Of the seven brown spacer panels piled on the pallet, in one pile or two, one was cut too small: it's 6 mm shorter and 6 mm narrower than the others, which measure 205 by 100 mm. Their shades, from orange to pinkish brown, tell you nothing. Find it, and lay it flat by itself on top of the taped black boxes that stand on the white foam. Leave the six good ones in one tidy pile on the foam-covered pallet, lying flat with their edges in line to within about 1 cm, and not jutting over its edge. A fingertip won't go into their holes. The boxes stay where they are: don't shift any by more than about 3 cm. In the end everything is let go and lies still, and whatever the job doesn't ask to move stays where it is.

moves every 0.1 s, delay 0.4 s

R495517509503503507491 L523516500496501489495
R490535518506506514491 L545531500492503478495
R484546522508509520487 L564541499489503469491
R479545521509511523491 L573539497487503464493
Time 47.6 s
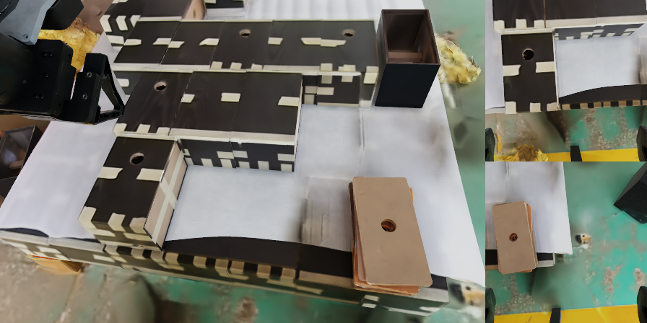C554 R580564288513588546597499476098 L445563319510588546598500479098

R476541521511512524487 L576537495486503462490
R475541522511512525491 L576536494485502461493
R474541521510512526487 L577537492483503460491
R475541521509512527491 L576538490481503460494
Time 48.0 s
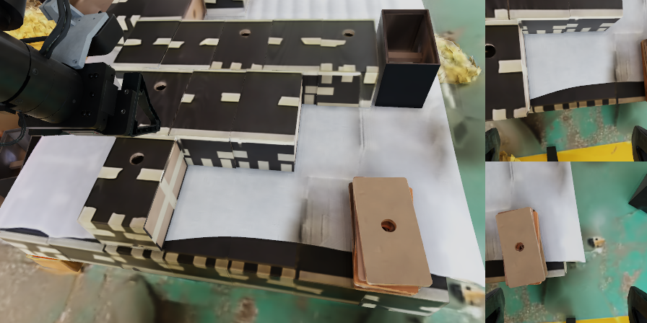C554 R580577295506587549595510471083 L457575320527589537595481476090

R475540520508511526489 L576538488479504460491
R476541519507510525492 L574537485477505461493
R477545516504508522491 L569539482475505464492
R479547513502507520495 L564541480473506467495
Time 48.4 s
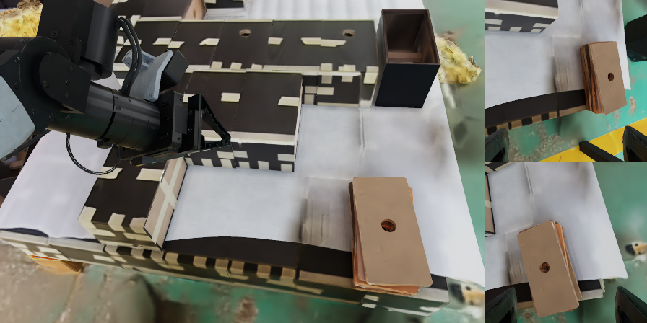C554 R574594304495580559587533463066 L479590322559576529581447475078

R480545511501506517495 L555545480473505473494
R482543510501505515500 L547549480473505478500
R483542507499504511500 L537553481475504485500
R484541506498503509500 L530556483478503490500
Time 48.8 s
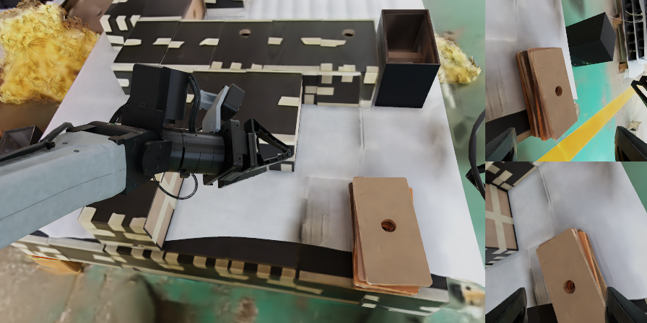C554 R569609311486572568575553460054 L502604324585549520552418475067

R485541505498502506500 L523556486482502495500
R488541504498502504500 L519556488486502498500
R489542503498502503500 L517554492491501500500
R491542503497502502500 L519550498496500499500
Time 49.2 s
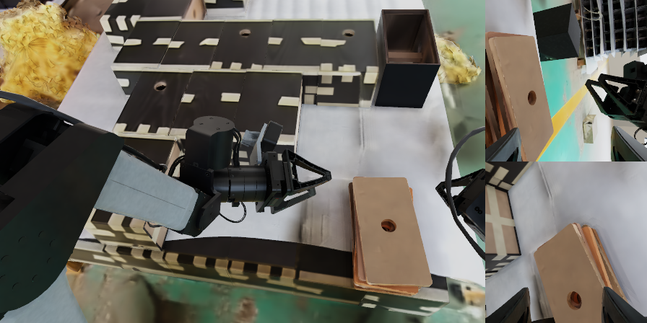C554 R565622315482568571568561459050 L517618322595529511530406483063

R494529501497502502500 L515529503
R497515500497502501500 L510512504
R500502502 L507497506
R501499503 L508494506
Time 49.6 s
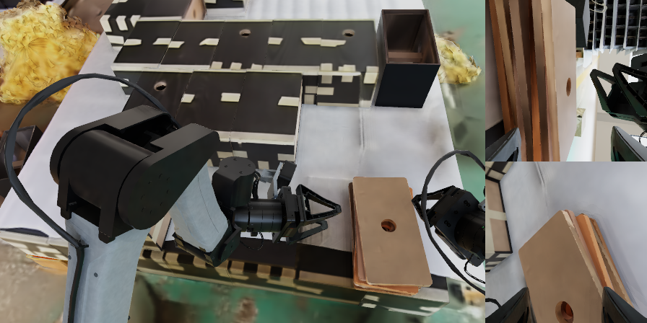C554 R560635317478566572565565460050 L522638317596527505527404496063

R501499503 L507495505
R501499503 L507495505
R501499503 L505497503
R501499502 L503499501
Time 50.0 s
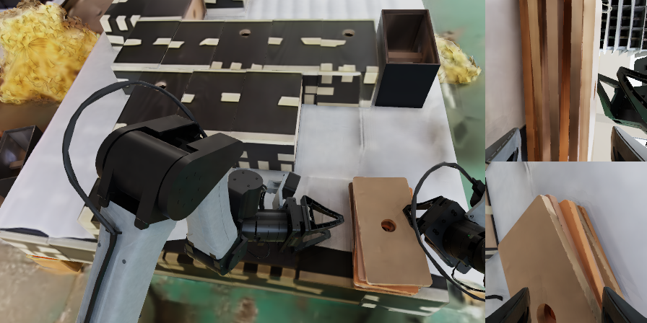C554 R558643316478568569564564458050 L524647316596527505528404498063

R501499502
R500499502
R500499502
R500499502
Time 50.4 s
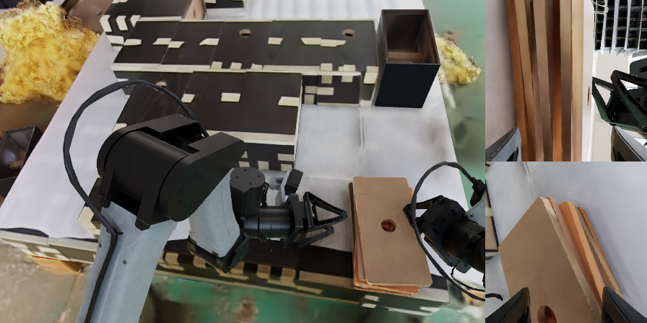C554 R559643317478568570564564457050 L526645318596526506526403497063

R500499502
R500498502
R501498502
R502507502 L507503499
R504516503 L513506498
R503523501 L517507497
R502523498 L516506498
R501513498 L514503500
R501506498 L513501501
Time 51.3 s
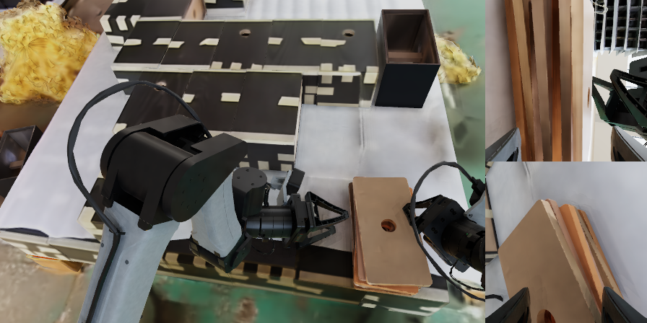C554 R559643317479568570564564457050 L527646318597525506526403496063

R501503497 L508500501
R501503497 L503500501
R496503498 L500501502
R491503499 L499501502
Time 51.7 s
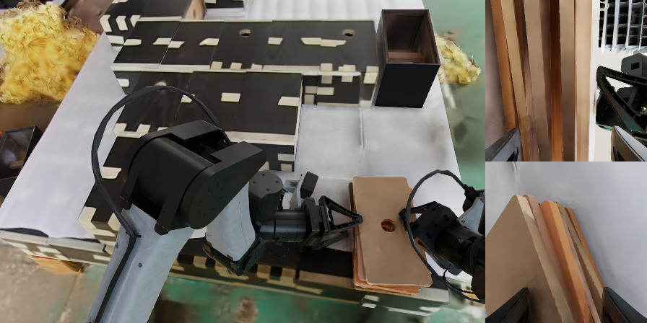C554 R559649318479568571564564458050 L533648316597525505526403496063

R487503499
R484503499
R485503498
R482504497
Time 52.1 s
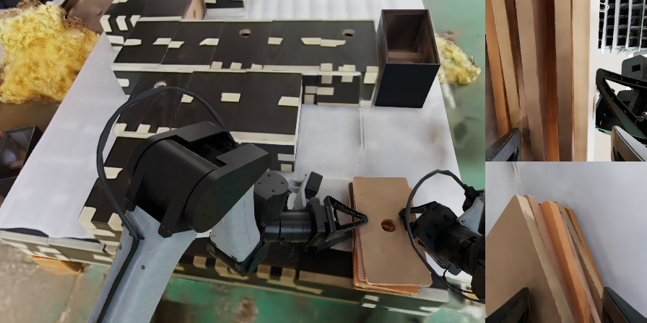C554 R558649318479567571564564458050 L535648316597526505526403496063

R479504496498500503500
R478504495498499503500
R481504494498498504500
R485505492498498504500
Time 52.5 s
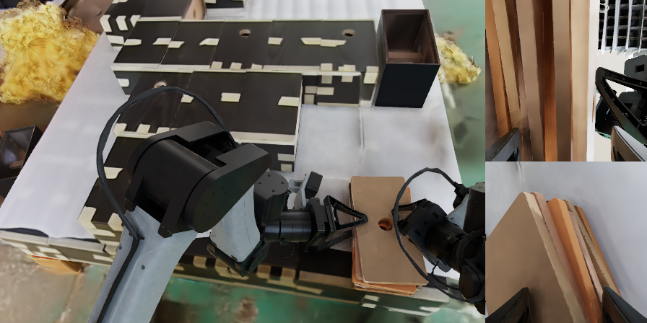C554 R556649320481568571565563457050 L535648317596526506526403496063

R488505492498498504500
R489505491498497504500
R489505491497497504500
R488505491497497504500
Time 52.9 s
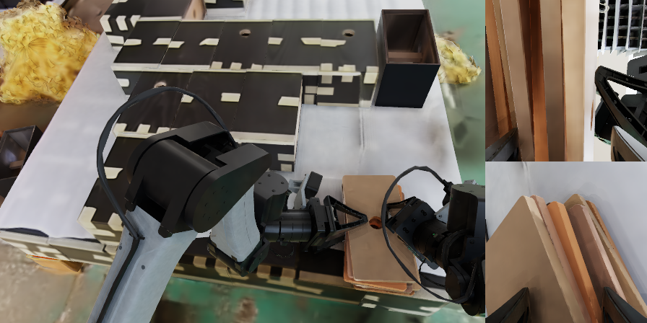C554 R553649321483567572565563457050 L535648317596526506526403496063

R489504492498497504500
R489504492498497503500
R492503494498497503500
R493503495498497502500
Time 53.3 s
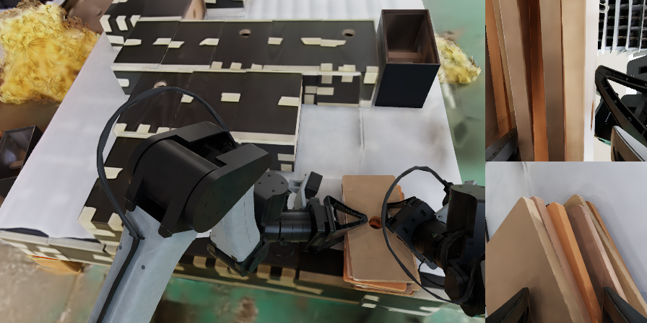C554 R552649321483567572564563456050 L535648317596526506526403496063

R494503495498497502500
R495503495498498501500
R495502496498498501500
R495502496
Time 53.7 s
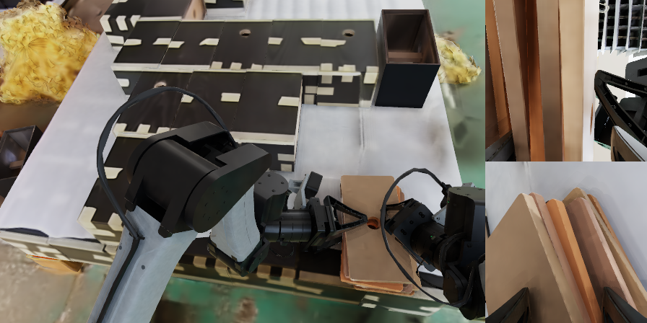C554 R551649320482567572564564457050 L535648317596526506526403496063

R495501497
R496501497
R496501497
R496501497
R496501497
R498501498
R499501498
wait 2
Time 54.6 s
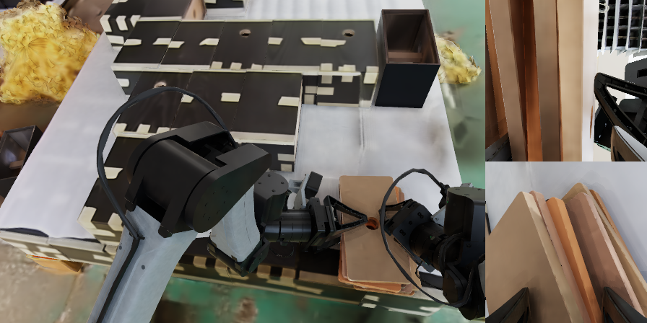C554 R550650320481567572563564457050 L535648317596526506526403496063

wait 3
R505481500502500499500
R509462501503500499500 L499500500
R515452501507497486511 L499500501499501500500
R524444508514494473511 L499501501
